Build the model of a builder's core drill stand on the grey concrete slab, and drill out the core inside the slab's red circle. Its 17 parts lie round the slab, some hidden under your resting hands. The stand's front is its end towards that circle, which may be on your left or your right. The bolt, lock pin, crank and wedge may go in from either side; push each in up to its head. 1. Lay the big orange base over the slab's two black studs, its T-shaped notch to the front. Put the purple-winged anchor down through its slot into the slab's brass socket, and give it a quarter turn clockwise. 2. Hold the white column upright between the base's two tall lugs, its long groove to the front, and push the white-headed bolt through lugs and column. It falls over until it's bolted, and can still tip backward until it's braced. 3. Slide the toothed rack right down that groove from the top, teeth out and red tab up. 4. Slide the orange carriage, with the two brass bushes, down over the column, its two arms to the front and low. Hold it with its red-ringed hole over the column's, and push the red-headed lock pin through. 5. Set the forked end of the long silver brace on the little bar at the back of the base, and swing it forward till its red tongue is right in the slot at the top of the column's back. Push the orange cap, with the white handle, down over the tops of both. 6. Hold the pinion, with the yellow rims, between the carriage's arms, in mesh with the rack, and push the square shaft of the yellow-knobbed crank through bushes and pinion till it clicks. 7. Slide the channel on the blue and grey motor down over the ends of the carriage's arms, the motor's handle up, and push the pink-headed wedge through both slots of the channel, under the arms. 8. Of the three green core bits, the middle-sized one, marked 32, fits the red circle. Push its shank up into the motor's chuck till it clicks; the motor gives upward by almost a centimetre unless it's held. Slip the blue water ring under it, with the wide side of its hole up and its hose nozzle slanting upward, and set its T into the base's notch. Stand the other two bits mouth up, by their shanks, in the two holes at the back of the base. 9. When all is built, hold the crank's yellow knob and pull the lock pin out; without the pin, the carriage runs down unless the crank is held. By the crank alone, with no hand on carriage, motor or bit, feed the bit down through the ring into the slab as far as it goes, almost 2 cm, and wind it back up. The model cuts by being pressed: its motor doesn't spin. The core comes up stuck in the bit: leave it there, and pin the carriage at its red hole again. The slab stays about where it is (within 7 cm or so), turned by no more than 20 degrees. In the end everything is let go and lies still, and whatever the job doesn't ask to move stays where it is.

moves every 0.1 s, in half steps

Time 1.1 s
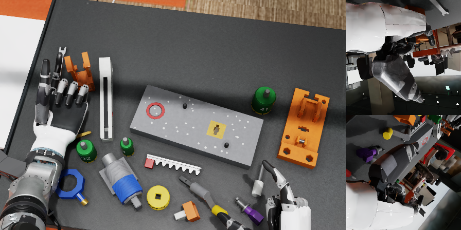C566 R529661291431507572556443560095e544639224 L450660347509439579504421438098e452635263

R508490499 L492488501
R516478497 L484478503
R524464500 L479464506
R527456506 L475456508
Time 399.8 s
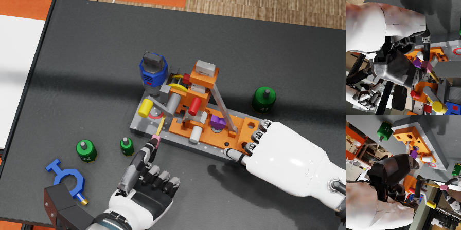C566 R526658303449576540426437525027e563610246 L494663311536491593493401493012e448644232

L498494502
L499494504
L498496498
L499498492
L500500488500502500494
L501500484
L500498486494504501494
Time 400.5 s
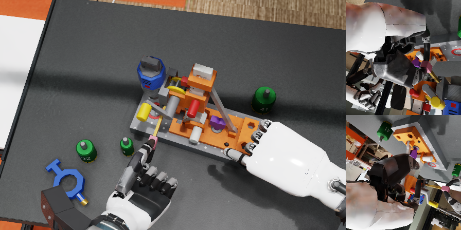C566 R526658303449576540426437525027e563610246 L493663311535490593493401492012e448644231

L492498491490504502494
L495502493490506502494
L493502495488506502494
L491502493486506502494e500500500
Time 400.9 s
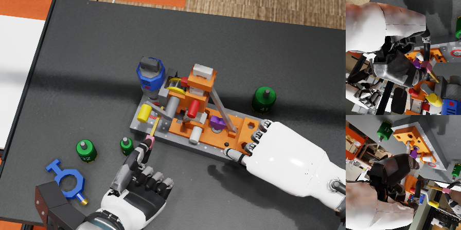C566 R526658303449576540426437525027e563610246 L492662311537495593495400497012e446644232

L493502493488504502494e503500495
L500502498494502499494
L506506499
L508506497
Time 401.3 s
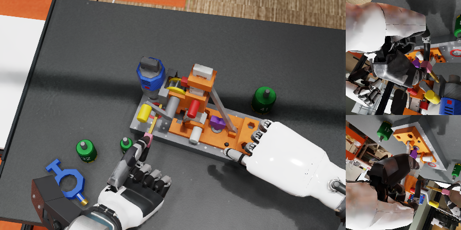C566 R526658303449576540426437525027e563610246 L491661311537497593495400499012e447644232

L505508495
L503508493
L503508493
L503508493
L503508493
L503508493
L503506495
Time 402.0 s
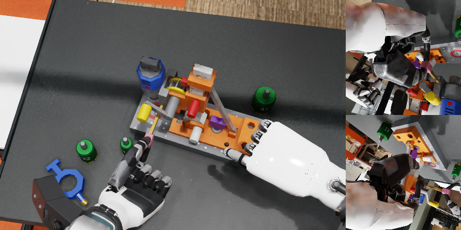C566 R526658303449576540426437525027e563610246 L492662311538498593495400500012e447644232

L501504496
L502502498
L502500498
hold
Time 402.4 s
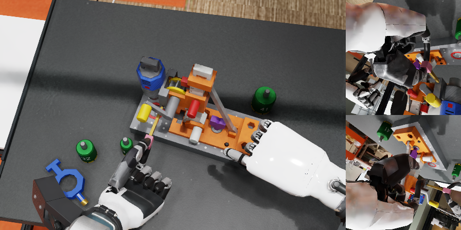C566 R526658303449576540426437525027e563610246 L492662311538499593495400500012e447644232

hold
hold
L500500500
L502502498500502500494
L502502498
L504502499
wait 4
L502502502
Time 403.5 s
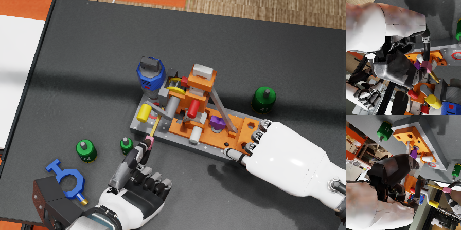C566 R526658303449576540426437525027e563610246 L492663310538499592495400501012e447644232

L503502504
L503502506
L503500508
L503500508
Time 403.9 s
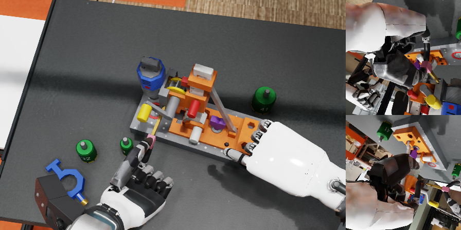C566 R526658303449576540426437525027e563610246 L492663311539499592495400500012e448644233

L503500506e516502499
L503500506e518502497
L503500508
L501500508
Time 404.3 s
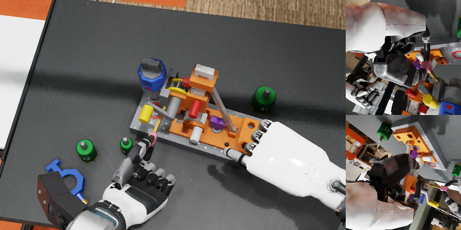C566 R526658303449576540426437525027e563610246 L493663312538499592494400501012e450644233

L501500504
hold
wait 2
L503498506498498500494
L506496509498494500494
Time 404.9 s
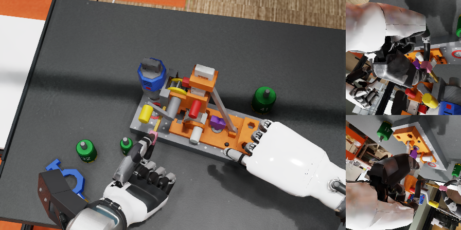C566 R526658303449576540426437525027e563610246 L493663313538499593494400502012e450645234

L507496515
L505498517
L505498517
L505500517
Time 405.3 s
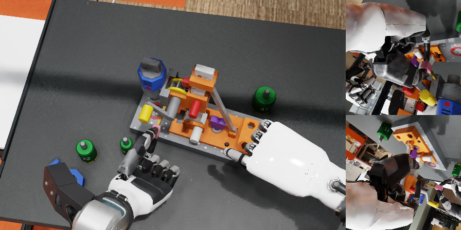C566 R526658303449576540426437525027e563610246 L495663316536500593495400502012e453645236

L504500512
L504498513
L504498513
L504498512e515500504
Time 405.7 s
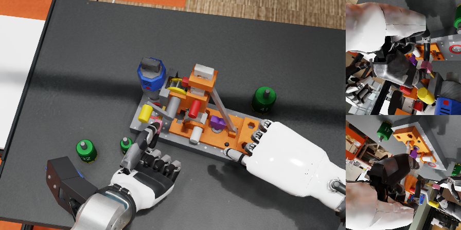C566 R526658303449576540426437525027e563610246 L495663318536500593495400502012e454645238

L501498508e514500498
L501498504
hold
hold
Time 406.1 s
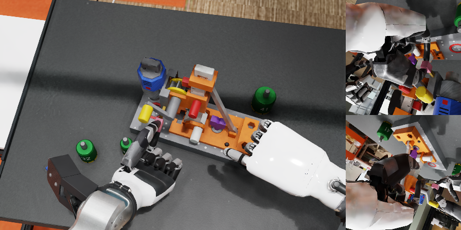C566 R526658303449576540426437525027e563610246 L496663318536500593494400502012e455645238

hold
L503498506
L504498512
L507498515
Re500500500 L504498510e500498512
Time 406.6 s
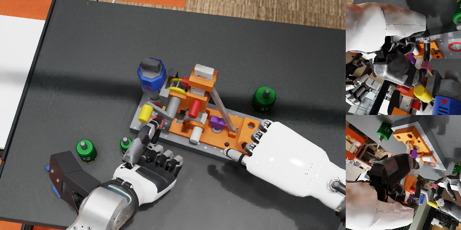C566 R526658303449576540426437525027e563610246 L496663320536500593495400502012e456645239

L504498510
L506498511
L507498517
L507496517
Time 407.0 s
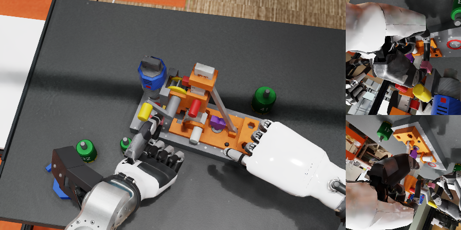C566 R526658303449576540426437525027e563610246 L497663322536500593496400502012e456644241

L507498515
L504498510
L503498506
L503498504
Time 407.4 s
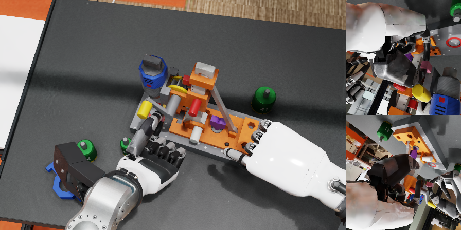C566 R526658303449576540426437525027e563610246 L497663323536500593496400501012e457644243

L503498504
L503498504
L502498502
hold
hold
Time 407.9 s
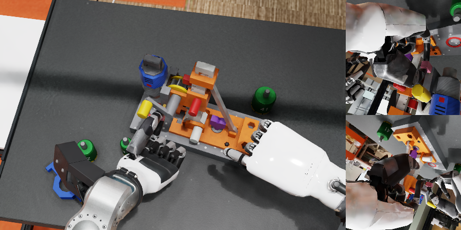C566 R526658303449576540426437525027e563610246 L497663323536500593495400502012e457644243

L500498502496504501494
L501496504492506503494
L501496504493506505494
L501498504494502503494
